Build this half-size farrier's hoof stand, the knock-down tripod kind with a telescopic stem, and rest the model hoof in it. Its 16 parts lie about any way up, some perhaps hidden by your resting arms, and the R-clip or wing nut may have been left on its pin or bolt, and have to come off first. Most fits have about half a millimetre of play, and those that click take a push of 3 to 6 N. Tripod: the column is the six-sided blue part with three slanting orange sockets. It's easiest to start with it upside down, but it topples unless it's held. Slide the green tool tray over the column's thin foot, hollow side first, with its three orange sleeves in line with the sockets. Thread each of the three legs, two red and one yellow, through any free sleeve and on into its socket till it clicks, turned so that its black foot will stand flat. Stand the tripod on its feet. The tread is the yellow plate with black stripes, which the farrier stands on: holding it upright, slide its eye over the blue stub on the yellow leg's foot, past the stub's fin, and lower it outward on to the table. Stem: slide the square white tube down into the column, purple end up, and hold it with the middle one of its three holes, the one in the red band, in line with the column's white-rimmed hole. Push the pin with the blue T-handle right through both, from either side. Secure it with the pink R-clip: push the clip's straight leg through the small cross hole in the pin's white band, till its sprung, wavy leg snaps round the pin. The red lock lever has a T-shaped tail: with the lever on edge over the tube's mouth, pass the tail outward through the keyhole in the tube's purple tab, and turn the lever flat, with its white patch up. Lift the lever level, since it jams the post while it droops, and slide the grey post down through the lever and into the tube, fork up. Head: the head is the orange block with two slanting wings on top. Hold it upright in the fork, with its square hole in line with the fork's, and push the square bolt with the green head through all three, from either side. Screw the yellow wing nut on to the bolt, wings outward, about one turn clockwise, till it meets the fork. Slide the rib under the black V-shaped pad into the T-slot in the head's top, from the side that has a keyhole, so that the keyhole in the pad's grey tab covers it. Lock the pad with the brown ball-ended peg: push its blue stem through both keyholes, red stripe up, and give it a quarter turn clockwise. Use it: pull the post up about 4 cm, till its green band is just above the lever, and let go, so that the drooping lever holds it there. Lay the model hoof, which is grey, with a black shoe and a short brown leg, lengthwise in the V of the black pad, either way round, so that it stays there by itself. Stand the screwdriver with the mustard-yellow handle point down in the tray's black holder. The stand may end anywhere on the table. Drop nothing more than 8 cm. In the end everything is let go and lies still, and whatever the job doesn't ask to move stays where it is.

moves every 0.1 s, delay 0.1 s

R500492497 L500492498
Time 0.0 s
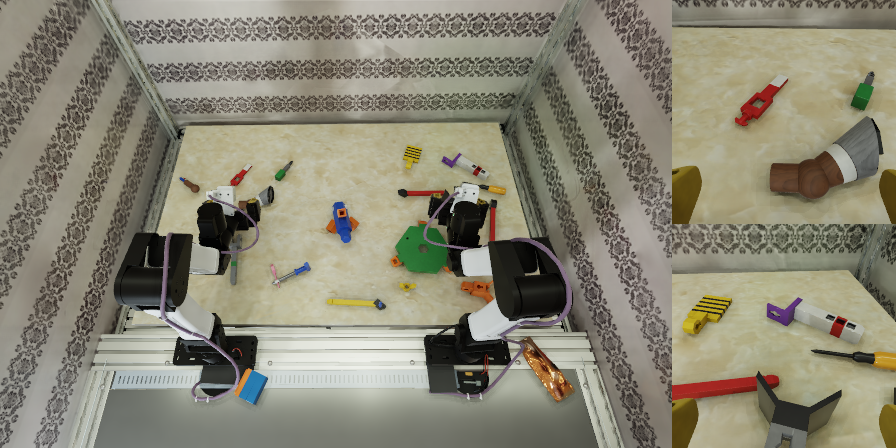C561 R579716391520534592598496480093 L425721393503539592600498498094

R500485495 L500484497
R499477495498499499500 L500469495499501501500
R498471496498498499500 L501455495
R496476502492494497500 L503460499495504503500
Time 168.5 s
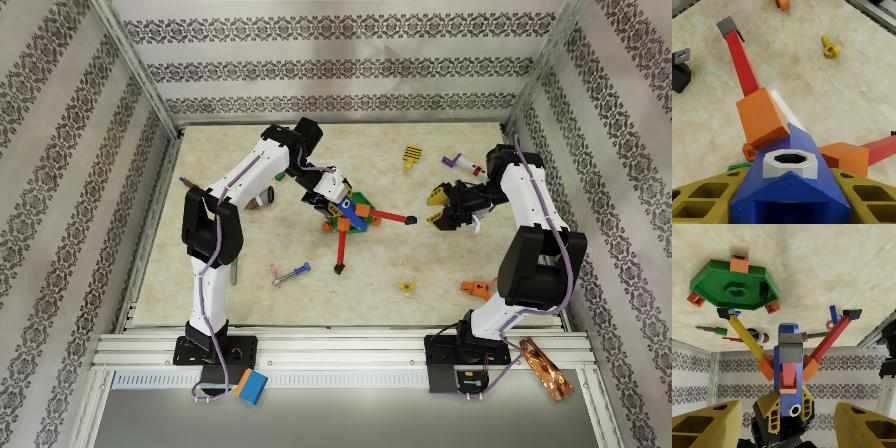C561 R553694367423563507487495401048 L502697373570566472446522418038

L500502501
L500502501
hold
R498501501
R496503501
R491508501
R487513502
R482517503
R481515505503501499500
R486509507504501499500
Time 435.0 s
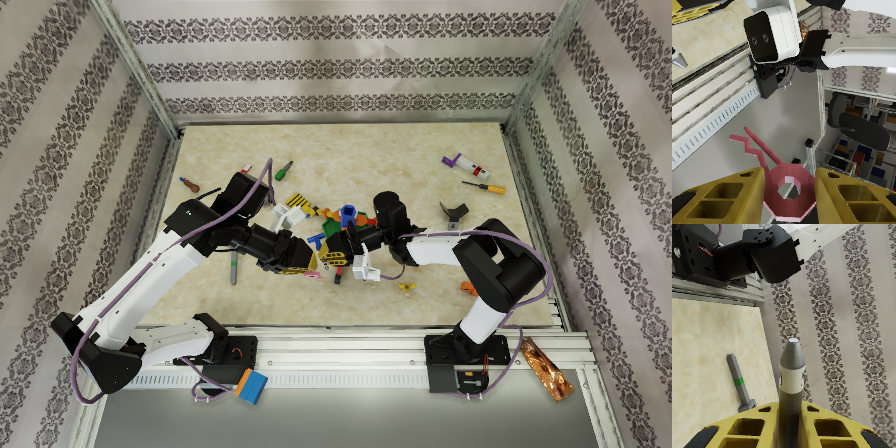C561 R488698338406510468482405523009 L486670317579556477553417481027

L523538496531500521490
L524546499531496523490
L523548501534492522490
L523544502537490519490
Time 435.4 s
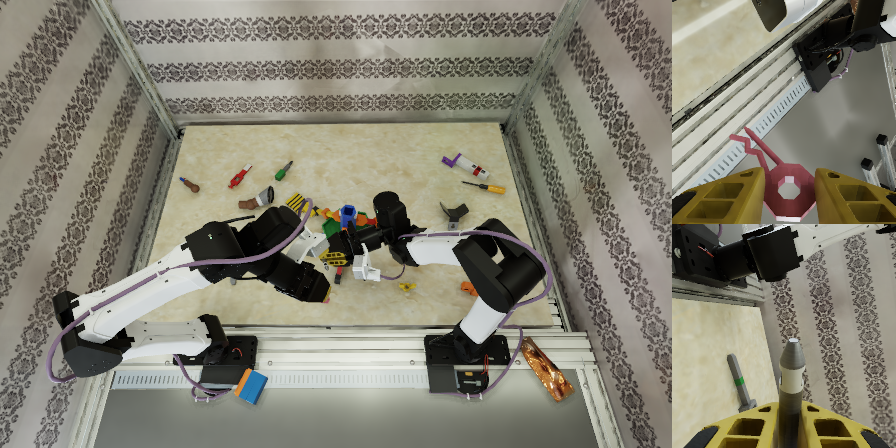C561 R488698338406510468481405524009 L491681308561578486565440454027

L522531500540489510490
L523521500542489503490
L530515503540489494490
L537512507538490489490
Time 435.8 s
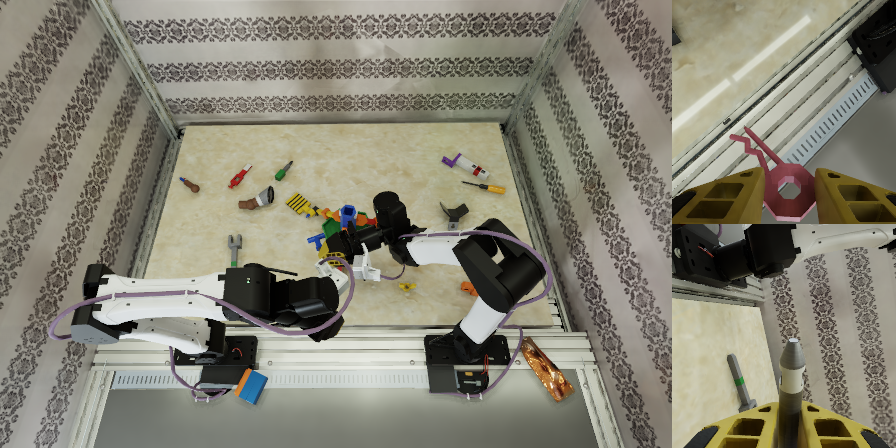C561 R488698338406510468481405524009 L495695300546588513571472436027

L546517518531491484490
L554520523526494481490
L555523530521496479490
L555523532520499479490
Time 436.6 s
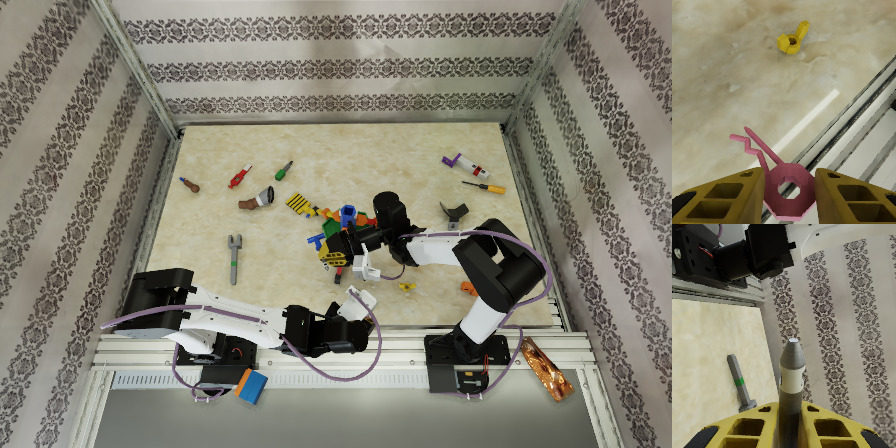C561 R488698338406510468481405524009 L514721310557569545569490429027

L522483517512499483490
L519475510509499485490
L513479508507498489490
L508485508506498492490
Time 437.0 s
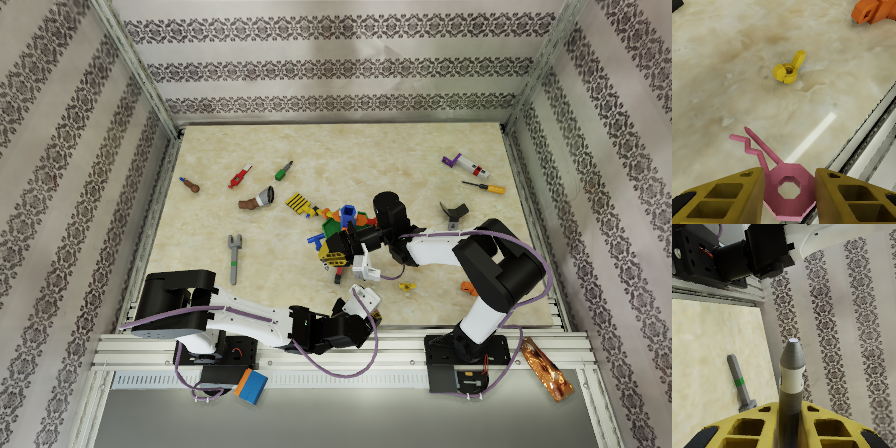C561 R488698338406510468481405524009 L519722314564560549567489426027

L505488508505497494490
L504490506504497495490
L503493505503498496490
L502496503501499497490
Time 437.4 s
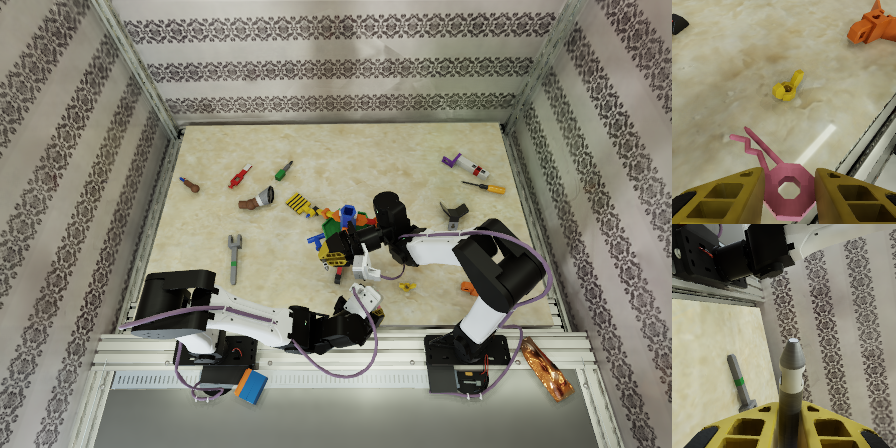C561 R488698338406510468481405524009 L520720315566555552567489427027

hold
hold
hold
L500502499
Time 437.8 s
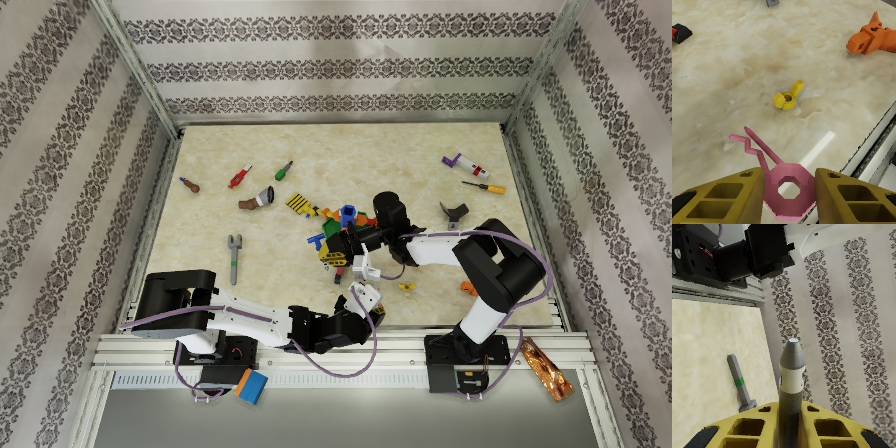C561 R488698338406510468481405524009 L520719316566553553568488427027

L499502499
L499502499
L500502499
hold
hold
hold
L500500500
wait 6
R500498506499501499492
R499495512498502498492
R499486528494505495492
R498475542492507494492
R503464555488510491492
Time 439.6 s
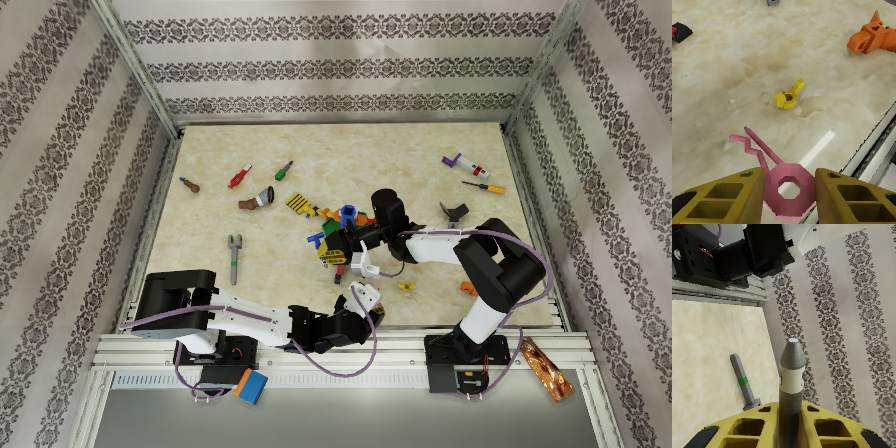C561 R487696341406512469479406527009 L520719316566553553568488427027

R510461558483512488492
R518460551479512486492
R524461544476512485492
R530461533474512485492 L497497505
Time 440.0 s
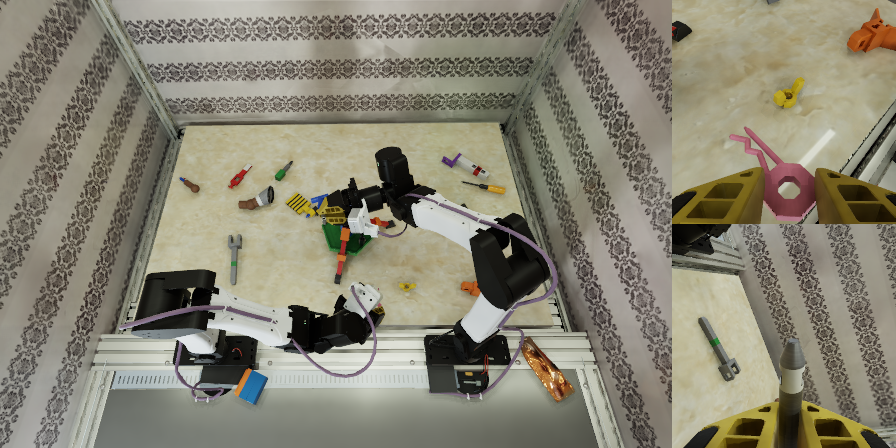C561 R489680360403516479477411539009 L520719316566553553567488427027

R535459526473512486492 L494495510500501500490
R539460515472512487492 L483490522500503501490
R542459507471511487492 L474485530500506501490
R540475498467509488492 L462480535501510501490
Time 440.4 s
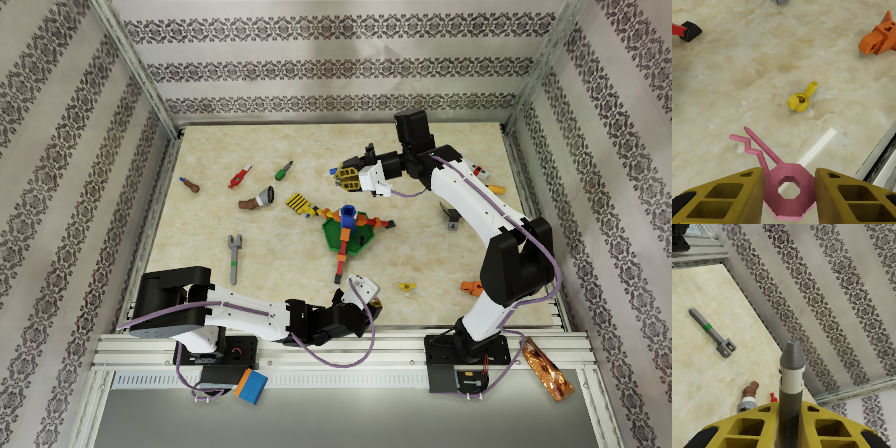C561 R499664370403523489475423559009 L517718322565554553569487428027

R537489492465507490492 L457480533502513501490
R529521490458503492492 L454483524504517501490
R522539491454500494492 L454487516506519501490
R517545492452498499492 L457492509508520500490
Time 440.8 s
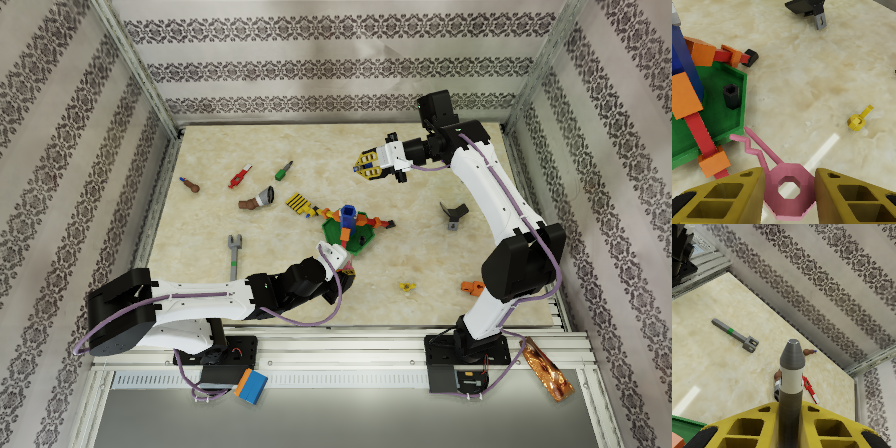C561 R509660370405530491475447581010 L501710337568552552567487427027

R515540492453498503492 L459495507509520498490
R515530492455501507492 L461500511511517495490
R515523492455504508492 L462503517512515492490
R515516492456508505492 L461503519515513489490
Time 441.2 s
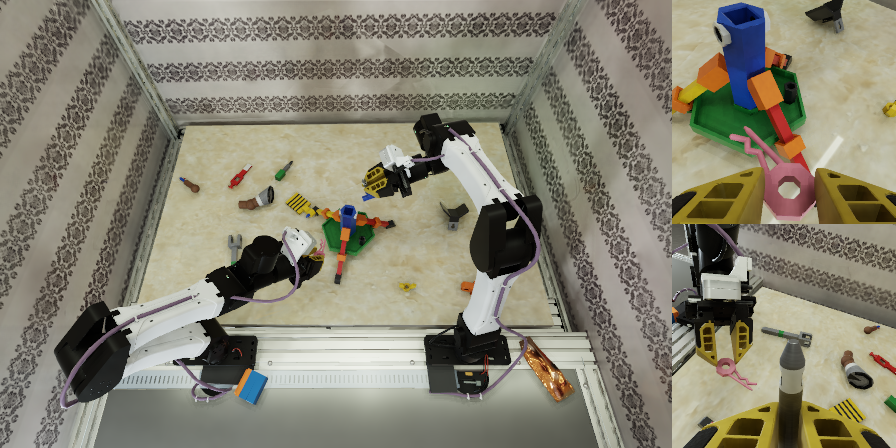C561 R514676370406528478474488596010 L483711346571548551562490422027

R516513493456511502492 L461495521520512486490
R516510494457513498492 L472494515522513487490
R517508495456515494492 L483495511524515490490
R517506495458516492492 L505504507520517494490
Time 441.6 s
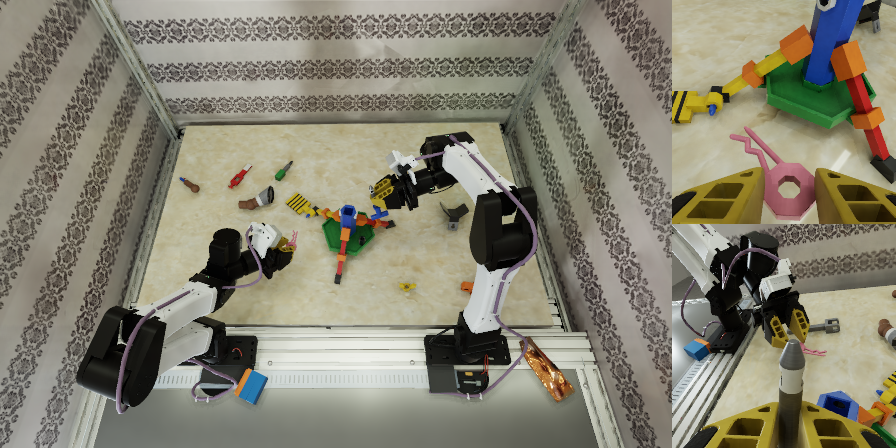C561 R519684368405523477484528595010 L466718356573540555564488424027

R517503496462517491492 L519513508517517498490
R518503496464517490492 L532518510515515500490
R518506497465518490492 L538519513515513501490
R518510498464519490492 L537506517517510499490
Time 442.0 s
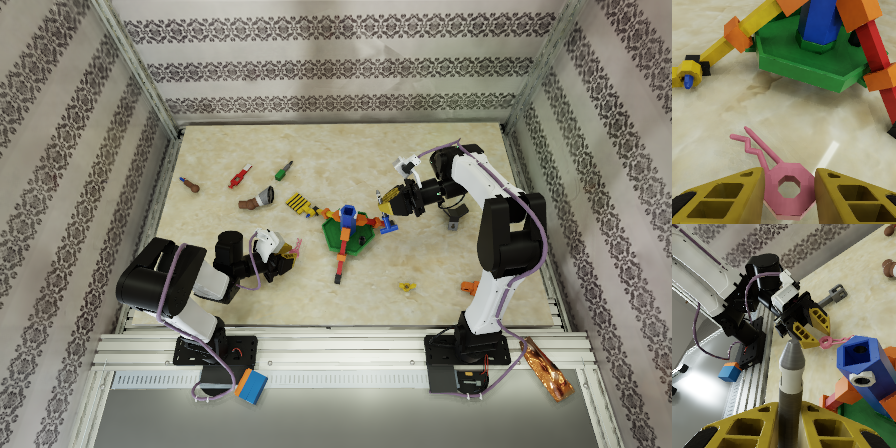C561 R524688366405526483504564576010 L468733356579542545554486417027

R518512498464520490492 L529497522519504498490
R518511499465521490492 L517492519518501497490
R518511499466522491492 L510495514514500497490
R517512500466524492492 L506496511511500498490
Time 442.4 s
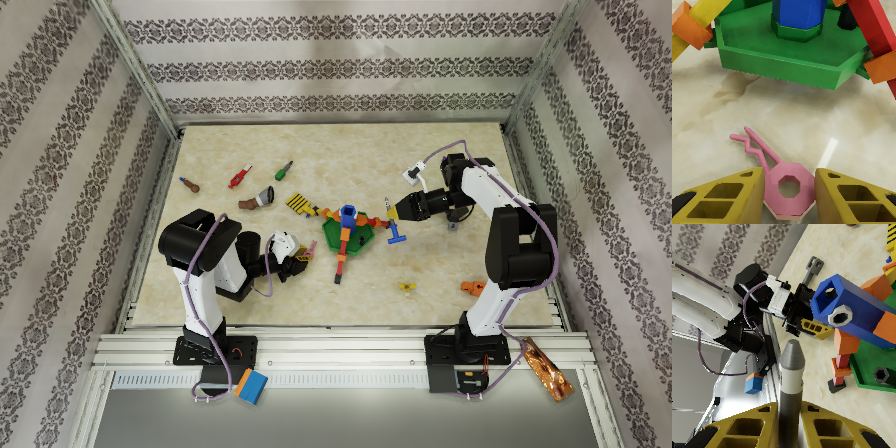C561 R529694364406533490525586545010 L476738359582539542548492413027

R517513500466525493492 L505498509509500498490
R517513501466526494492 L504498507508500499490
R517512502467527495492 L504498505507500499490
R517512503468528496492 L503497503505500500490
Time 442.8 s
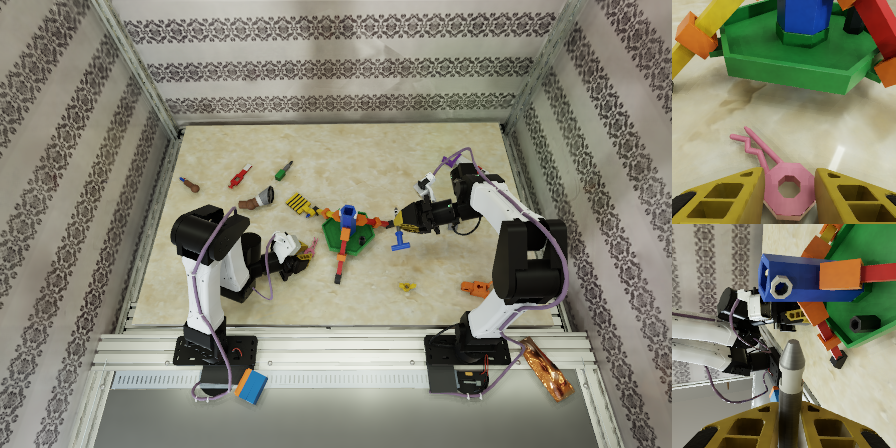C561 R534700362408540499540592503010 L476739361583535544548496413027

R517513503468528497492 L503497503504500500490
R516511504472527499492 L503497502504500500490
R515510504475525500492 L503498502504500500490
R511505504482519501492 L503497502504500500490
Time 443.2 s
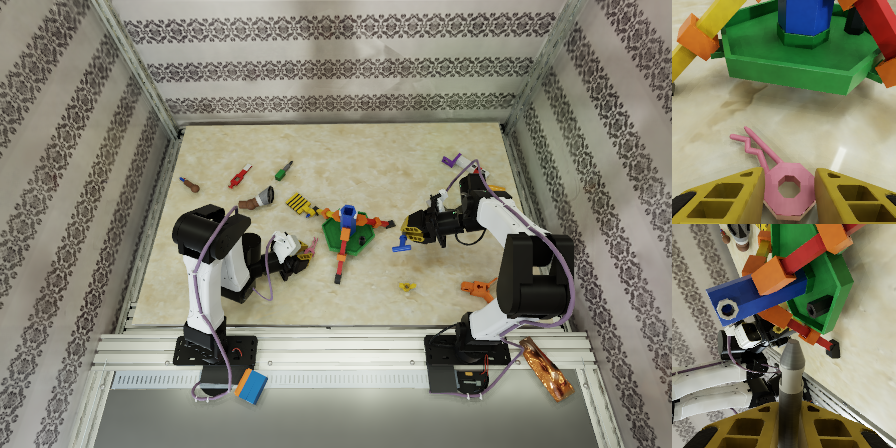C561 R538706360412546508540583462010 L476739361582535545549497413027

R508500506489514501492 L503497502503500500490
R505497506495509501492 L502497501
R504496505499505501492 L501498501
R503495504502503501492 L500498501
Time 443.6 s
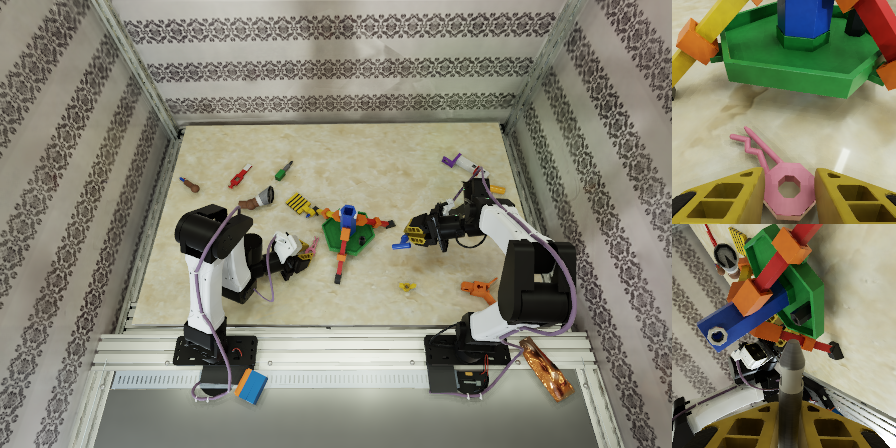C561 R540708361413548513534576444010 L477739361582534545549498413027

R503495503503502501492
R502495503504501502492
R502494503504501502492
R502495502503500502492
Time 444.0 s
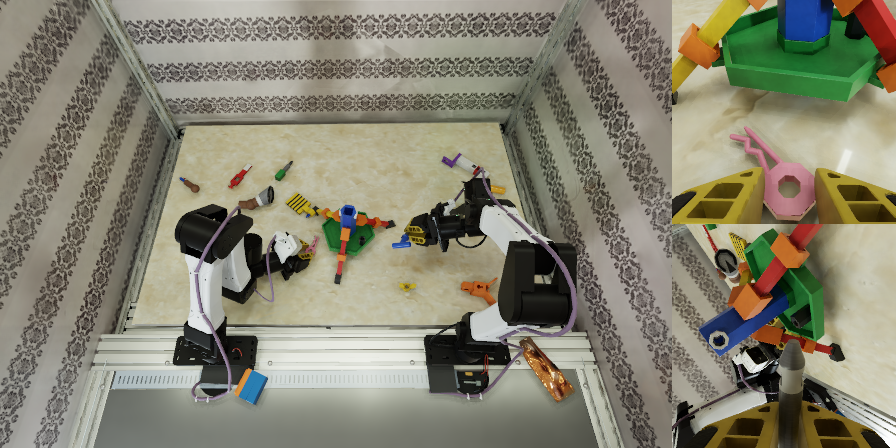C561 R541708361414549514533575443010 L477738362582534546549499413027

R500495501503500502492
R499496500
R498496500
R498497500
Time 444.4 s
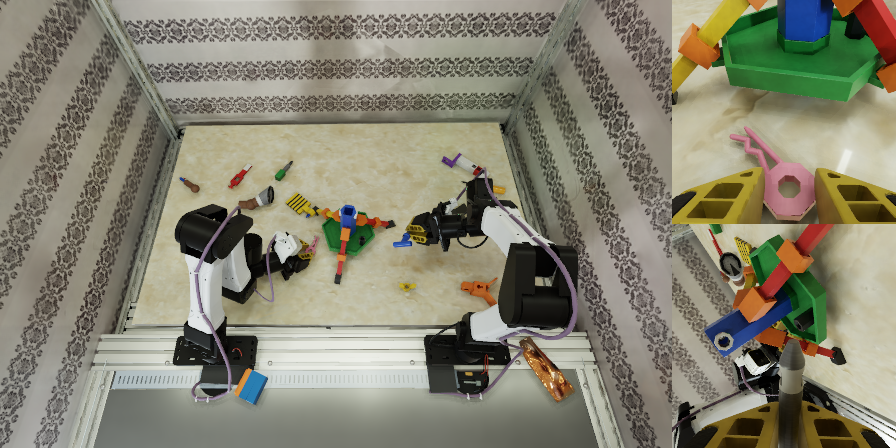C561 R541708362414548516533577445010 L477738362582534546549499413027

R499498500
R499499500
hold
hold
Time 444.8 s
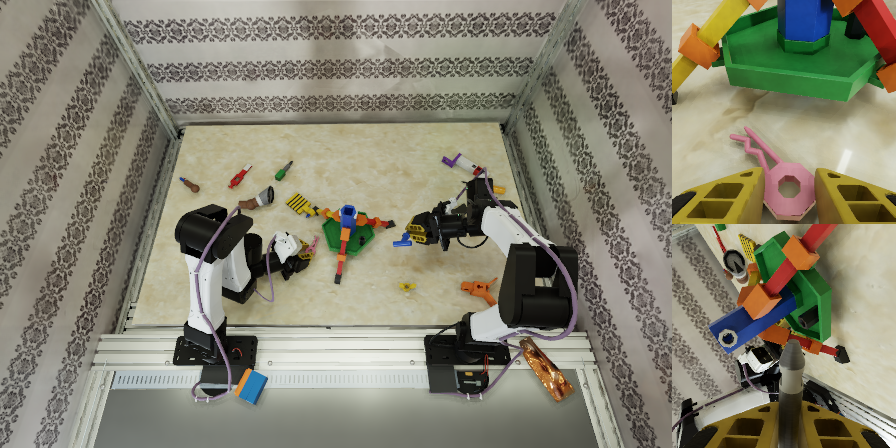C561 R541707362413547516532577445010 L477738362582534546549499413027

hold
hold
R499499501499502499492 L501500499500500500531
R499497502499504498492 L501500499500501500532
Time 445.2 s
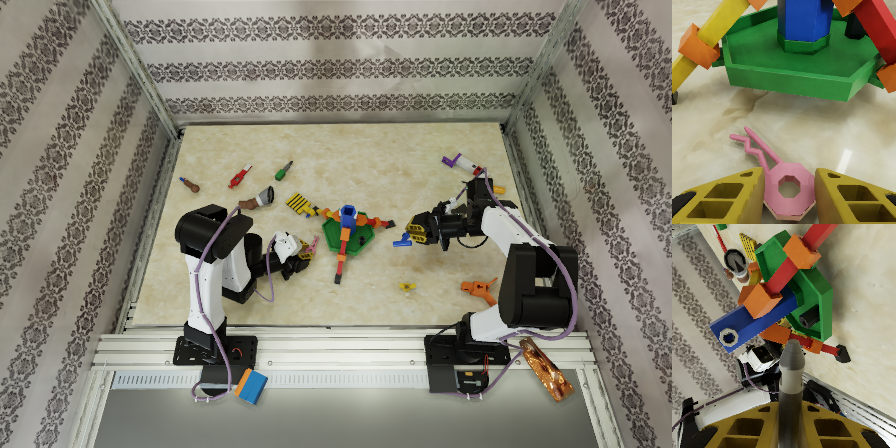C561 R541707362413547516531577445010 L477738362582534546549499413029

R497492505498510495492 L497497498500500500526
R496488509497515493492 L495494497
R495484514496521489492 L489485492
R495484519495527488492 L484477487
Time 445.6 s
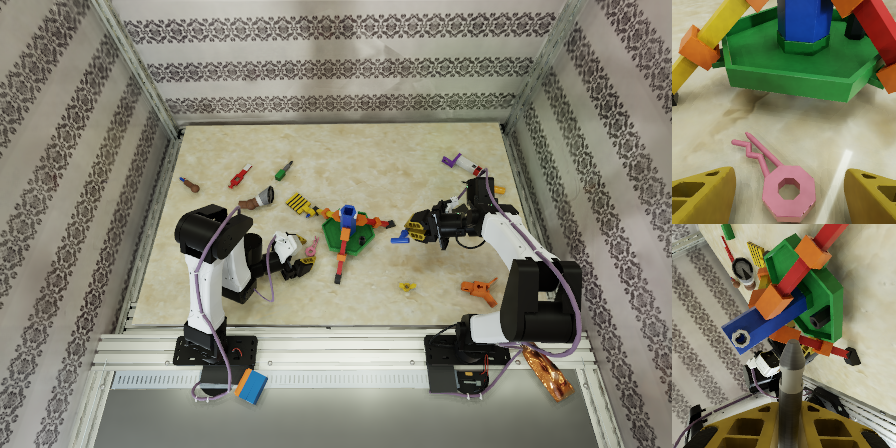C561 R540703362415548522529577443010 L477738362582533546549500413057

R497485522494531487492 L490470484503504501491
R500485525493534486492 L501471482504507502491
R503487526494533487492 L521472483508511503494
R506483528496532488492 L534472484511513504500
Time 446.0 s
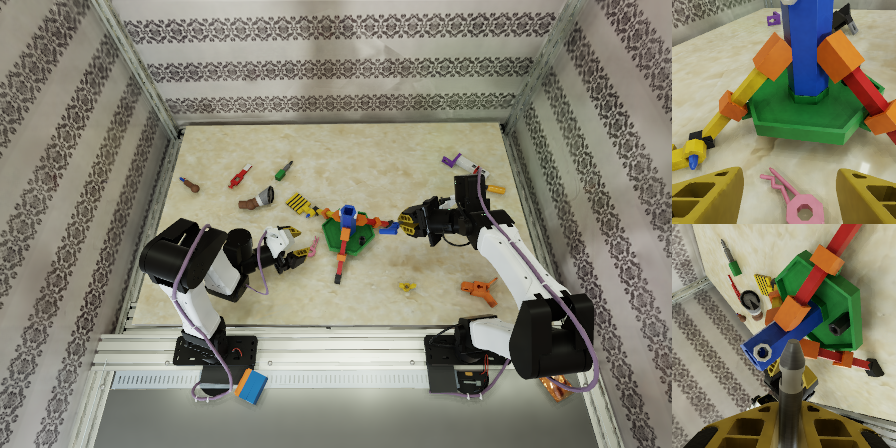C561 R535698364427559535525570433009 L475723362583525549548510413049

R508482526500527491492 L547467488516515505500
R510483522502521493492 L549458498521512505500
R510488517502516494492 L549453504525510505500
R508488514503511495492 L548453504525509505500
